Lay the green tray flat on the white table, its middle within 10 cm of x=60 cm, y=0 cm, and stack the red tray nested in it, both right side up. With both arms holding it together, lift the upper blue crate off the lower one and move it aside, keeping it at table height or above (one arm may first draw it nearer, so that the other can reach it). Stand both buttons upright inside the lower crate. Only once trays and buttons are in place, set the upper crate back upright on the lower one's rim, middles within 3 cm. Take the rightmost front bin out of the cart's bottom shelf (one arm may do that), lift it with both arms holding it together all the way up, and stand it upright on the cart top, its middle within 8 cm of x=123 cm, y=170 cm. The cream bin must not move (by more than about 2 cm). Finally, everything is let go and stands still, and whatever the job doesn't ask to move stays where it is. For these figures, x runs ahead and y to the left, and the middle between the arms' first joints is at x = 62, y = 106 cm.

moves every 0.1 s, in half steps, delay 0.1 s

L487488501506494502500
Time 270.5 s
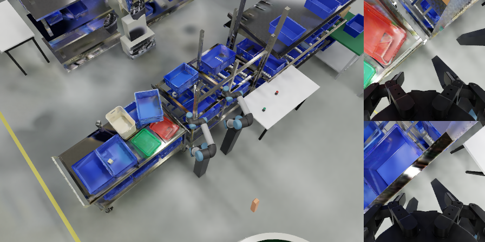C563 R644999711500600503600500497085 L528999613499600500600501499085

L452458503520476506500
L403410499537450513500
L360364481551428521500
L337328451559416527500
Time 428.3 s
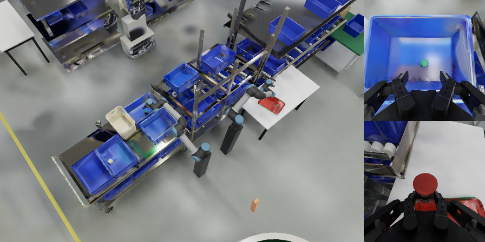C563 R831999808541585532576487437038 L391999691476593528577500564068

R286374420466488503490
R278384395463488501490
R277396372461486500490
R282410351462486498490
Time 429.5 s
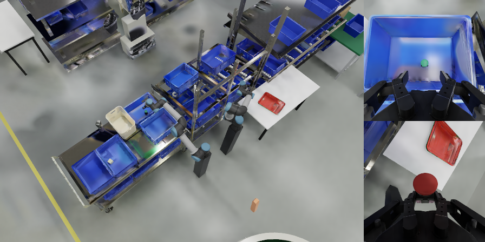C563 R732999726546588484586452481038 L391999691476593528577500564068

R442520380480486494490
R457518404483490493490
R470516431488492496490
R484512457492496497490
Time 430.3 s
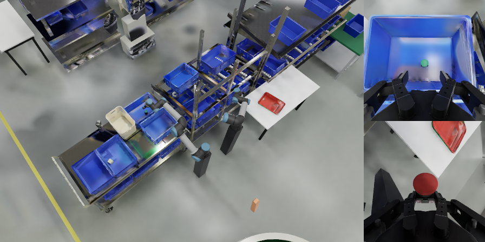C563 R722999705551583478584446494038 L391999691476593528577500564068

hold
R493502503499498502490
R474502513503490507490
R443504529509480511490
R410502542515468517490
R377500548518458523490
R344494546521446529490
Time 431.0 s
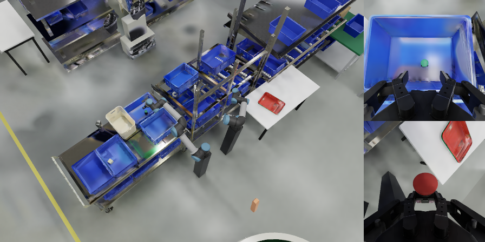C563 R710999711547588490588453503038 L391999691476593528577500564068

R314488537522438535490
R289478520522430539490
R269466493521424544490
R257454458520418545490
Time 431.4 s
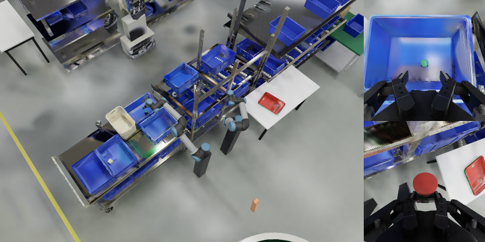C563 R671999716519596520588474539038 L391999691476593528577500564068

R254442420517412549490
R263434382515410549490
R282424347512410550490
R310418318509410547490
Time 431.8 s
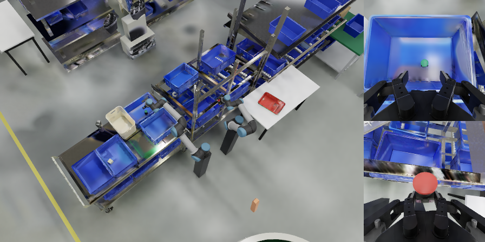C563 R627999696475593528559492580038 L391999691476593528577500564068

R343412299505412545490
R380414293503418541490
R414416297503426538490
R448424315501436534490
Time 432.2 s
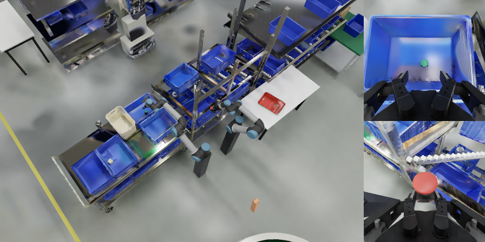C563 R603999659441580507511500599038 L391999691476593528577500564068

R472436344498448528490
R487450382498460520490
R495468426499476512490
R498484467501490506490
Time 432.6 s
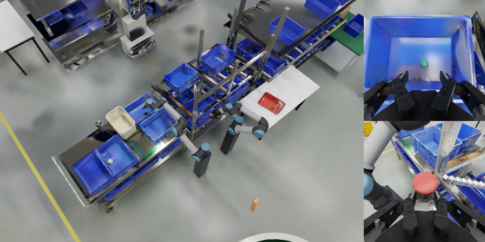C563 R599999635431571488483501599038 L391999691476593528577500564068

R500494493
hold
hold
hold
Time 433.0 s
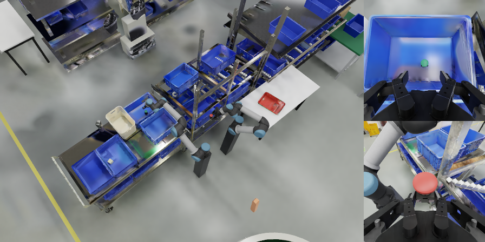C563 R599999634431571488483500599038 L391999691476593528577500564068

hold
L504494501
L522472500500506500500
L546438500498512499500
L576402496497518498500
L602374493495524497500
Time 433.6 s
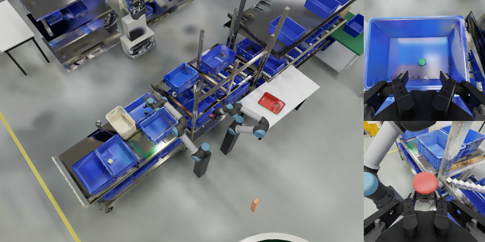C563 R599999634430571488483500598038 L398999691478593529580501559068

L629354482495530497500
L653338469495534497500
L676328454495536497500
L695324436496540495500
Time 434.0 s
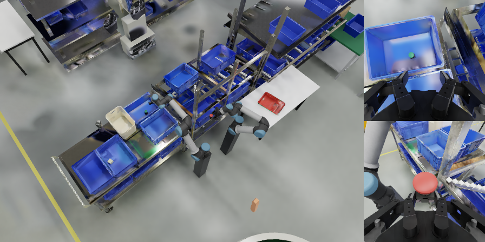C563 R599999634430571488483500598038 L424999686486595529591500542068

L710328414496544495500
L722336393496546495500
L730350372495546497500
L732368354496546495500
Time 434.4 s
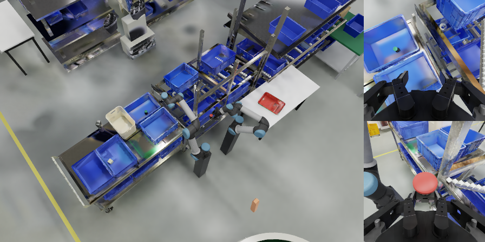C563 R599999634430571488483500598038 L464999668497596529599498515068

L728390339498546496500
L719412328499546494500
L708434323499544494500
L692456321499542494500
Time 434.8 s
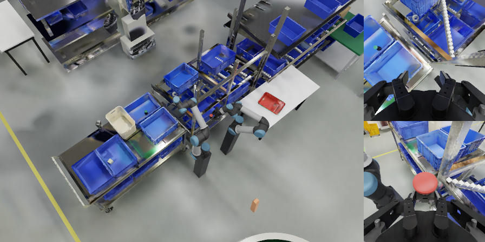C563 R599999634430571488483500598038 L505999637509596527599495485068

L673476328499538494500
L651492335501536496500
L630502351501532496500
L606510371499528497500
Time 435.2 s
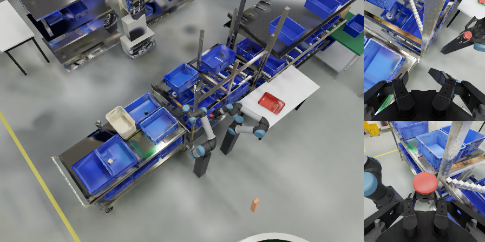C563 R599999634430571488483500598038 L534999606517595524593493463068

L583514394499522497500
L558514423499516497500
L535510453499510497500
L515506481
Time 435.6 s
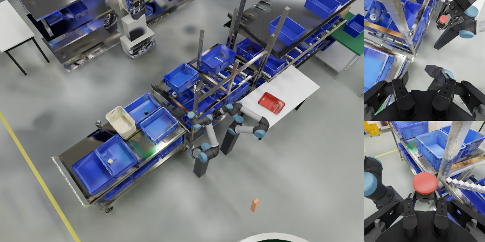C563 R599999634430571488483500598038 L547999590521595522588491453068

L503504495
hold
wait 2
L502506511500504500500
L510516538503514499500
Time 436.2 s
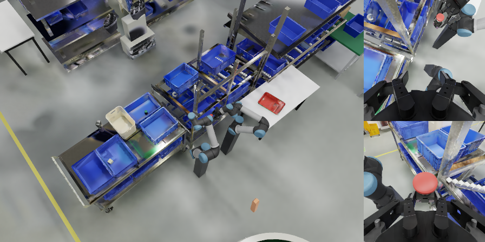C563 R599999634430571488483500598038 L547999590522595522587491452068

L525530576504530501500
L545544607507546500500
L571558629507558500500
L596568635507564500500
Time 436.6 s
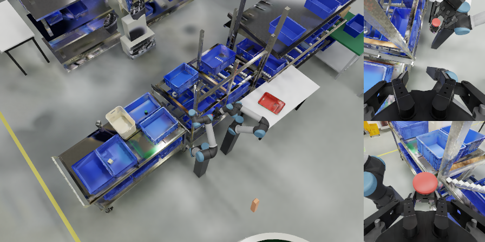C563 R599999634430571488483500598038 L554999607527594519572494431068

L621576630507568500500
L640578611508568498500
L645576589509564497500
L636566563507554497500
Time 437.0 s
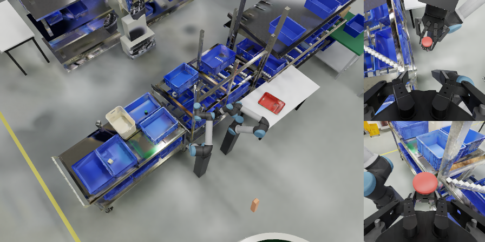C563 R599999634430571488483500598038 L575999626533593512541497409068

L611554540506542499500
L572534523503526499500
L532516510501512498500
L509504504
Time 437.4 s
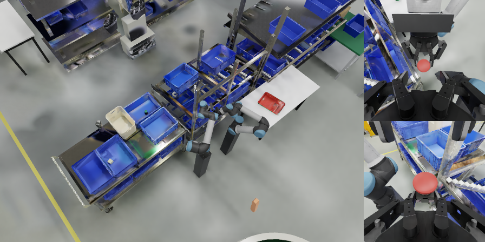C563 R599999634430571488483500598038 L594999633537593507518500402068

L502502501
hold
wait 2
L511530505
L532584510
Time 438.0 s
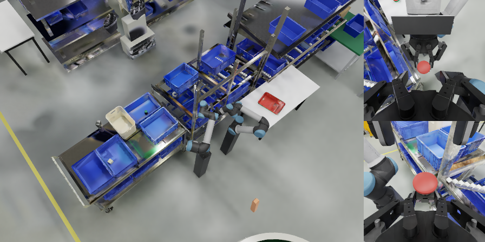C563 R599999634430571488483500598038 L594999634537593506517500402068

L540604508
L527566504
L507516500
hold
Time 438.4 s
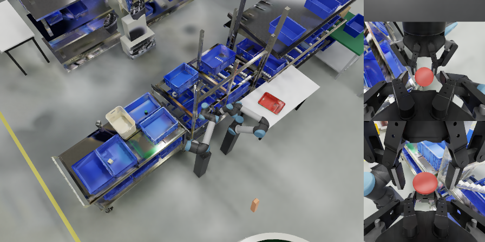C563 R599999634430571488483500598038 L599999635537593506517500402068

hold
hold
L500498500502500501460
L500498500502500501460
L500498500500500500460
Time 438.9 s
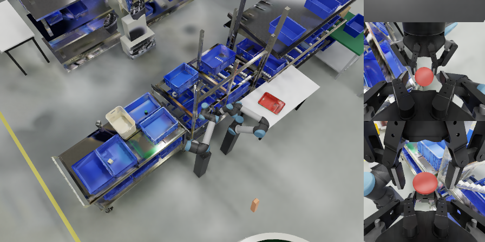C563 R599999634430571488483500598038 L599999635537593507517500402053

L500500500500500500460
L500500500500500500462
L502500501500500500463
L502500501500500500463
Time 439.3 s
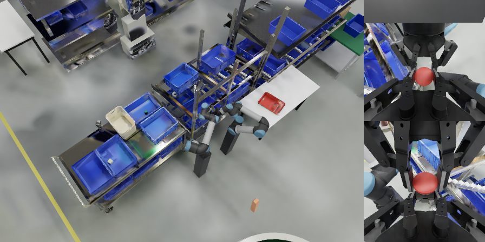C563 R599999634430571488483500598038 L599999635537593507517500402037

L500500500500500500463
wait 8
R500500500500500500534
R500500500500500500534
R500500500500500500534
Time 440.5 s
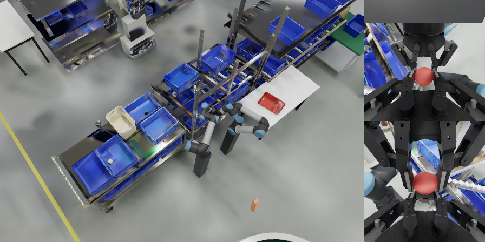C563 R599999634430571488483500598044 L599999635537593507517500402037

R500500500500500500528
R500500500500500500516
hold
hold
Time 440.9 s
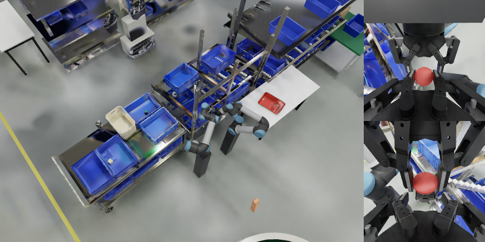C563 R599999634430571488483500598072 L599999635537593507517500402037

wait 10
L500460500
L500420500
L502390501
L502390501
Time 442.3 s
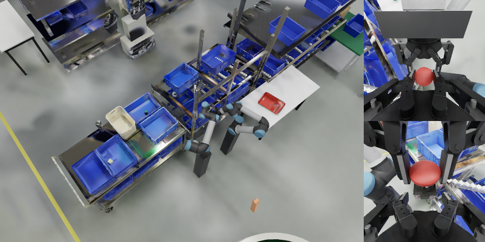C563 R599999634430571488483500598072 L599999635537593506517500402037

L500430500
L500470500
hold
hold
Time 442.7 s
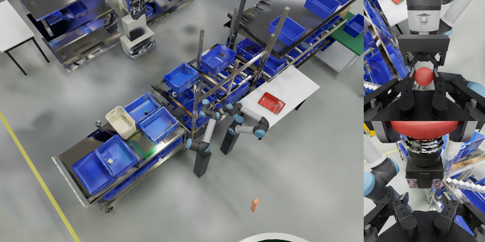C563 R599999634430571488483500598072 L599999635537593506517500402037

hold
L488500499499496502490
L454506493495488504490
L407514480491474506490
L366520458487462508490
L341524434482452509490
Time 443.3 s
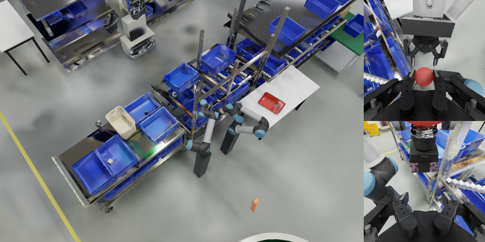C563 R599999634430571488483500598072 L585999631533594507531496405037

L331528407477448508490
L335530383475442507490
L351528363475442505490
L380524354474444502490
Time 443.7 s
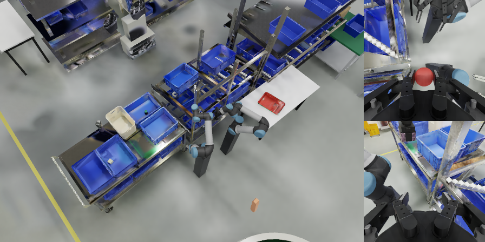C563 R599999634430571488483500598072 L556999612527596503562485423037

L409520354476450500490
L437518369480456498490
L461514395484466499490
L481508433491478499490
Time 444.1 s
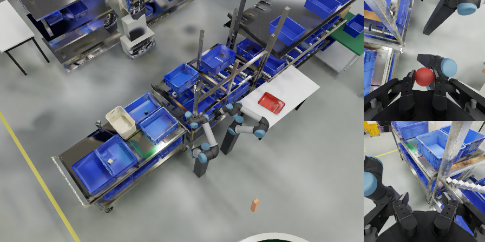C563 R599999634430571488483500598072 L542999588528596497581475447037

L493504471496492499490
L498502492
hold
hold
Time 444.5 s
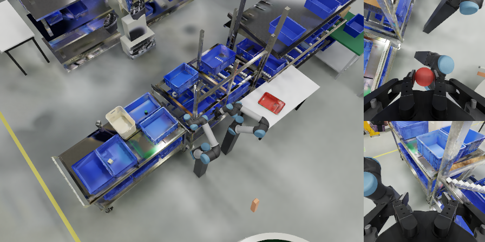C563 R599999634430571488483500598072 L541999584528596496583474450037

hold
L494498505500498500490
L479492527501494503490
L453482560501486506490
L427474595502480511490
L399472625502472511490
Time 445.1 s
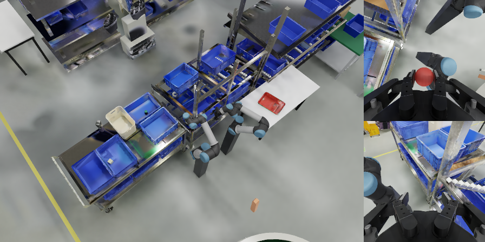C563 R599999634430571488483500598072 L534999593525597499587477457037

L375476652503466514490
L351484674505460513490
L331496692506458516490
L312512701509454516490
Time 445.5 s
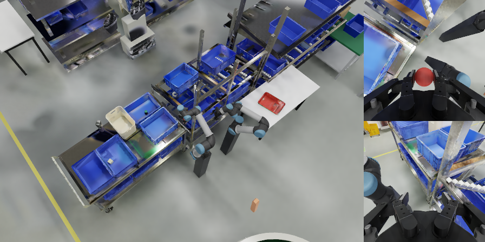C563 R599999634430571488483500598072 L509999624516598507596486478037

L301532707509450516490
L290554705511448515490
L285576699511448515490
L284598686513448514490
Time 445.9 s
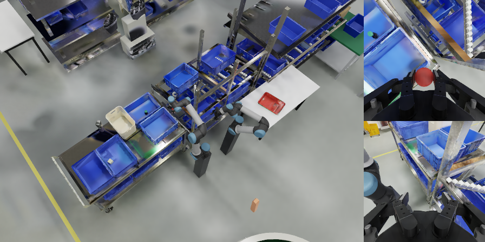C563 R599999634430571488483500598072 L476999657504599515600495505037

L288616672513448514490
L299630653514450512490
L314638632515452510490
L331640607516456509490
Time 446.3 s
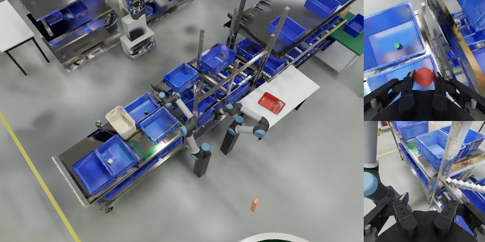C563 R599999634430571488483500598072 L434999691488597523591501540037

L353634586514460507490
L377622566513466506490
L403606549511472505490
L430582532509480504490
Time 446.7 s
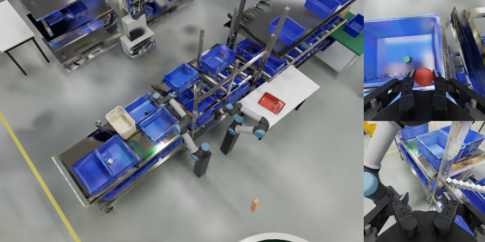C563 R599999634430571488483500598072 L410999704479594528580501560037

L458550519505488503490
L481522506
L493506503
hold
